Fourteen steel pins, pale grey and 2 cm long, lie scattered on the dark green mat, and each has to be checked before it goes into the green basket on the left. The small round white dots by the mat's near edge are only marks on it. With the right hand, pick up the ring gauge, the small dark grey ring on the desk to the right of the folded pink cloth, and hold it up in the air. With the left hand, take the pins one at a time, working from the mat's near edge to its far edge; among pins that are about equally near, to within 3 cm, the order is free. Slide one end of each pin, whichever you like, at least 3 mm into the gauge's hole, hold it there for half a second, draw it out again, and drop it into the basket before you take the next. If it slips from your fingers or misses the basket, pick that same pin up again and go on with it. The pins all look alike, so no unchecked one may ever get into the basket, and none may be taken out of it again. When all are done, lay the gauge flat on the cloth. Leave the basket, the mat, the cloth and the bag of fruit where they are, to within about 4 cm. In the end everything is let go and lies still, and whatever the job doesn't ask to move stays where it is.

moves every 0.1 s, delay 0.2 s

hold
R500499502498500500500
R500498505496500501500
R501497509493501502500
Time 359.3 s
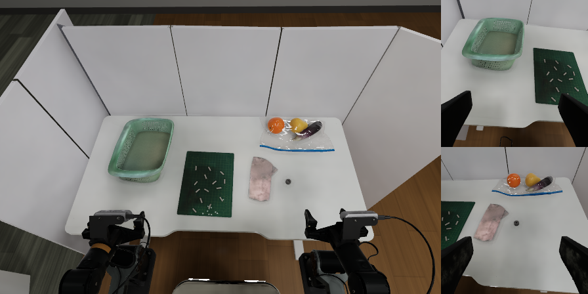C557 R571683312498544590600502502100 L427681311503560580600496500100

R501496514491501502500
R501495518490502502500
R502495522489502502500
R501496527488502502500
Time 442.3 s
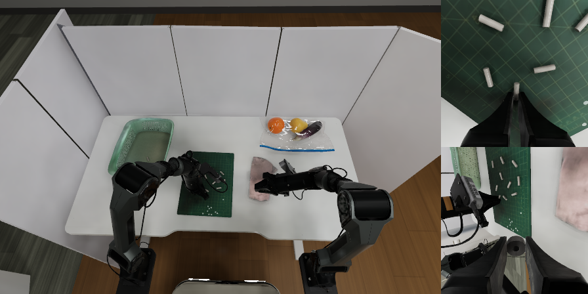C557 R527718345424563517563578492021 L468747353494600498568503427005

L500500497
L502489497500504498504
L504478497501508496500
L510473497503514494500
L515473497505518492500
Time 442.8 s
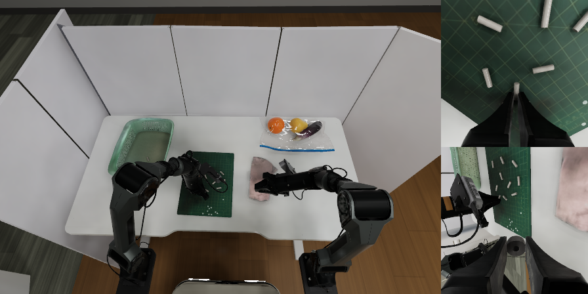C557 R527718345424563517563578492021 L469746353495600498566502425005

L520480495506521492500
L523486494506522491500
L526489496507522490500
L527490497507522490500
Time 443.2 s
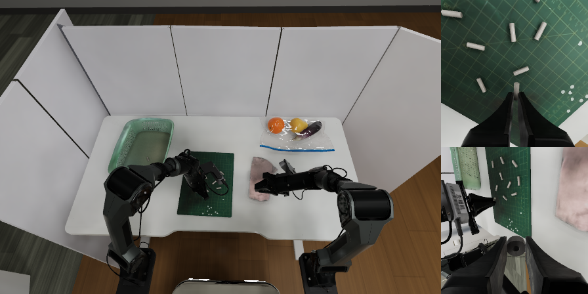C557 R527718345424563517563578492021 L474739352504600503551500414005

L528490498508522490500
L528489497508522490500
L528489497508522490500
L528489497507521490500
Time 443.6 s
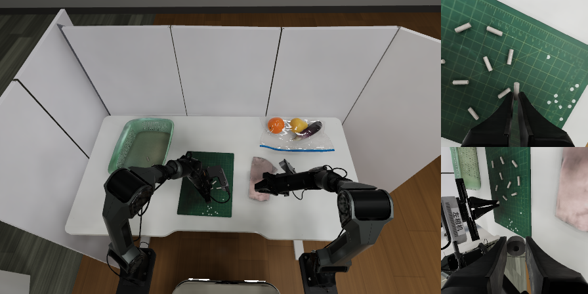C557 R527718345424563517563578492021 L483738351516598507528502404005

L528489497507521490500
L528489498507522489500
L530490499508522489500
L530491499508522489500
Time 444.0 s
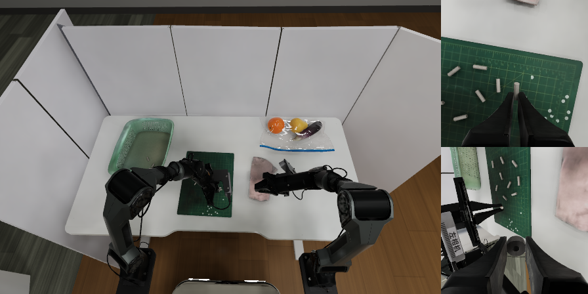C557 R527718345424563517563578492021 L492736350529595508505507400005

L531491499508522490500
L530490499507522490500
L530489498507522490500
L529489497507522489500
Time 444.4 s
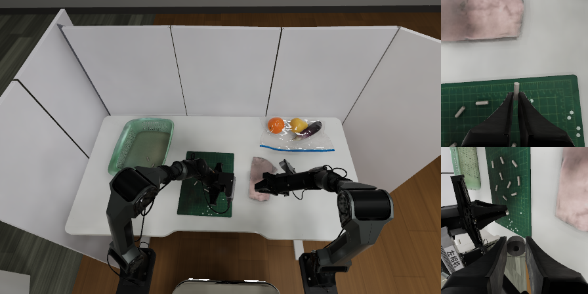C557 R527718345424563517563578492021 L503734350543590506479517404005

L529488494506522489500
L528487493505522490500
L520489494503516493500
L517487494503515493500
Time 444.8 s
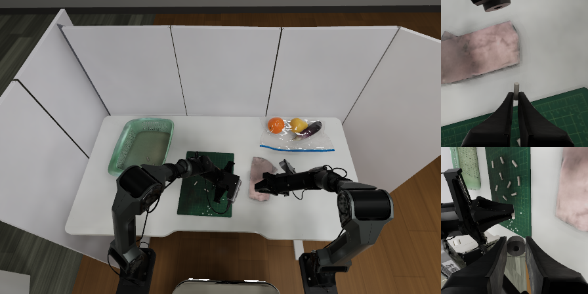C557 R527718345424563517563578492021 L511733350553585503462527412005

L517486493503516493500
L519484493502512494500
L519483493501507496500
L515485494499503498500
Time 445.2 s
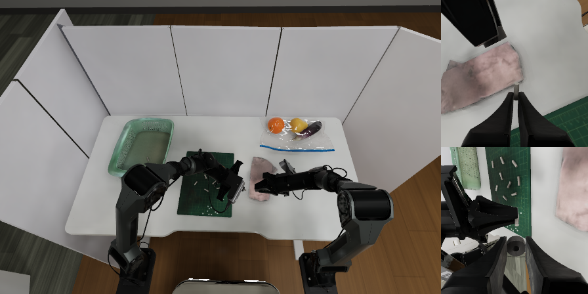C557 R527718345424563517563578492021 L517730349559580497449535421005

L512487495
L505492496
L502495496
L500496496
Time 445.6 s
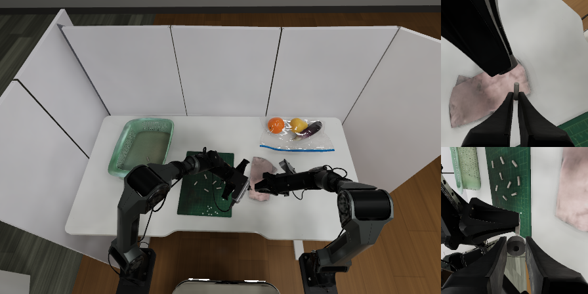C557 R527718345424563517563578492021 L522727349561579496448536422005

L500496496
L500496497
L500496497
L500496497
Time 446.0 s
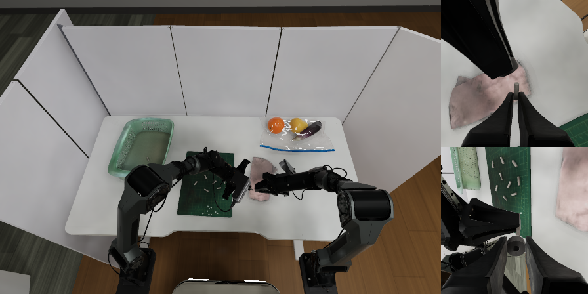C557 R527718345424563517563578492021 L522727348561579496448535422005

L499497498
L500497500
L500497500
L500497501
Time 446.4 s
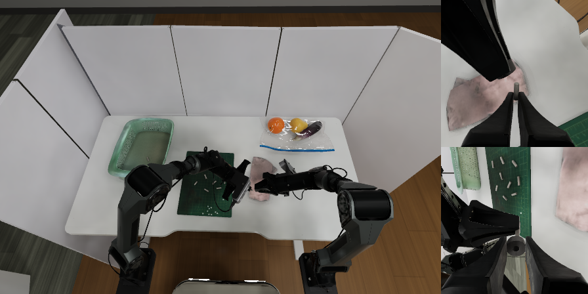C557 R527718345424563517563578492021 L522726348560580494447534422005

L500497501
L500498501
hold
hold
hold
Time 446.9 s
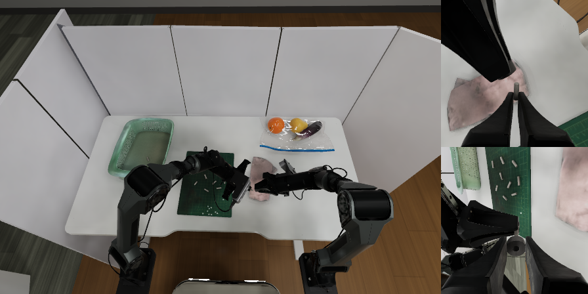C557 R527718345424563517563578492021 L522726348560579494447534422005

L504496499
L507493499
L509493498
L508494497
L506496497
L505497498
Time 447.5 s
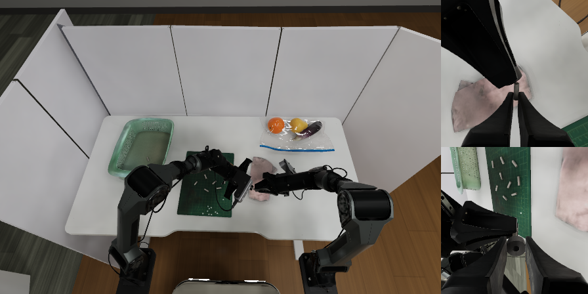C557 R527718345424563517563578492021 L524724348561579495448535422005

L505497498
L506497498
L506497499
L506497500
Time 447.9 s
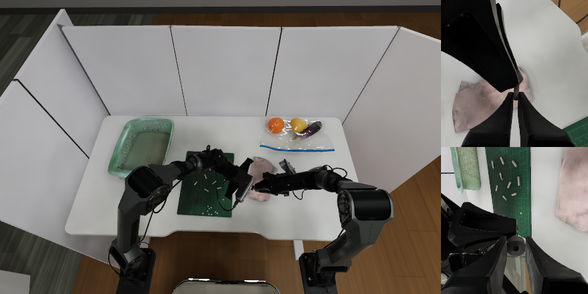C557 R527718345424563517563578492021 L524723348560580495447535422005

L506497500
L506497501
L506497502
L506497503
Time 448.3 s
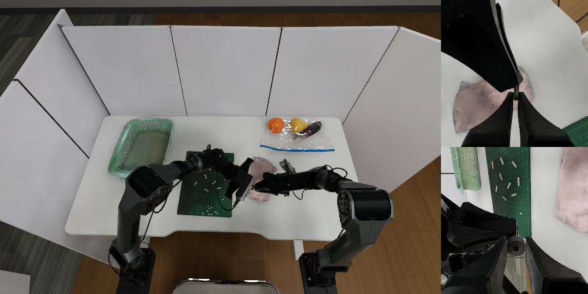C557 R527718345424563517563578492021 L525723348559580495446534423005

L506497503497497499500
L505497503495494499500
L504498501491488499500
L503498500488484500500
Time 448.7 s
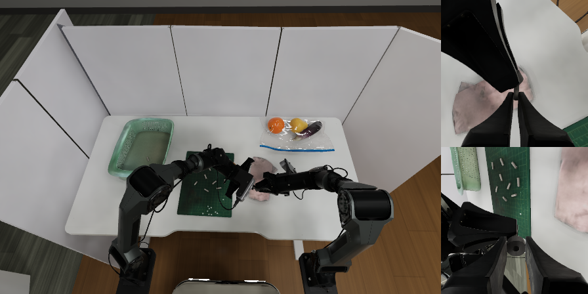C557 R527718345424563518563578492021 L525723348559581494446533422005

L503498498485480500500
L503498496484478501500
L502498494484478501500
L501498493484478501500
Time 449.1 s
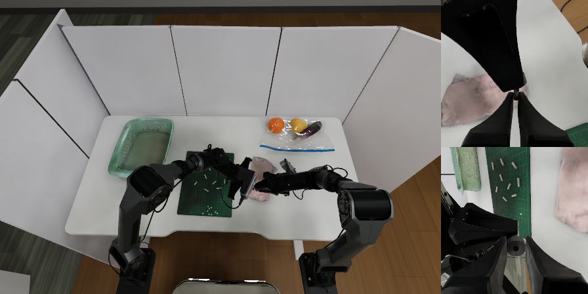C557 R527718346424563518562578492021 L525723347559581493459522411005

L501499495489485500500
L501499496494491500500
L501500498497496500500
L501500498
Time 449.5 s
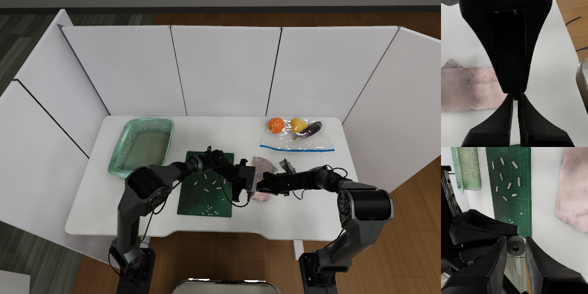C557 R527718345424563517562578492021 L526723345558581493478507403005

hold
hold
hold
hold
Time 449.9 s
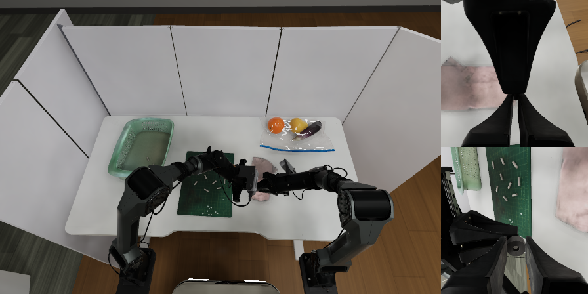C557 R527718345424563517562578492021 L526723345558581493480506402005

hold
hold
hold
L497503500
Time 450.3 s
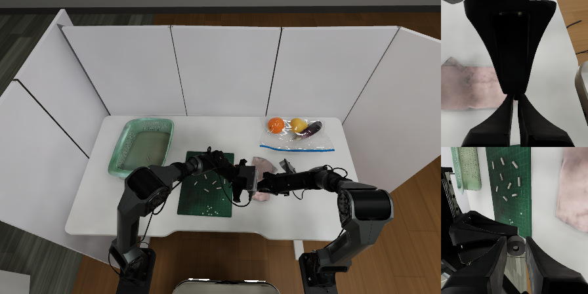C557 R527718345424563517562578492021 L526722345559581493481506402005

L493506501
L482511503501501501500
L472516507502502502500
L463512510503503505500
L459505514503504507500
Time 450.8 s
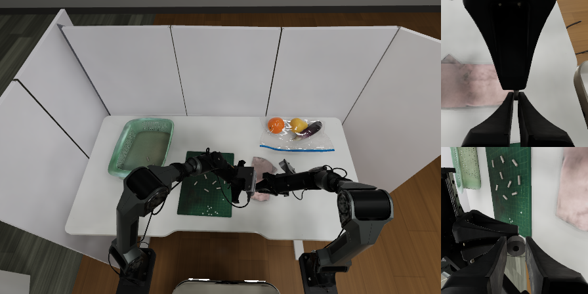C557 R527718345424563517563578493021 L523724344559581493481505402005

L457500515503504508500
L455499515503505509500
L454500514503505510500
L453500513503505510500
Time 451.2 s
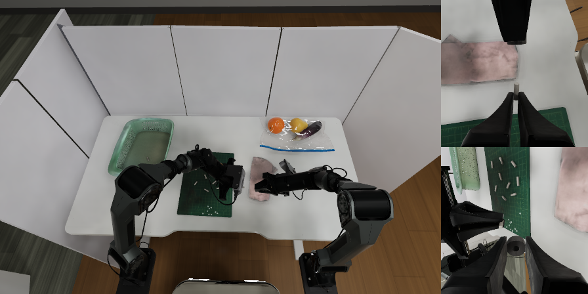C557 R527718345424563517563577492021 L512725348554584494476508403005

L453500513503504510500
L453500513503504510500
L453500513503505510500
L453500513503505510500
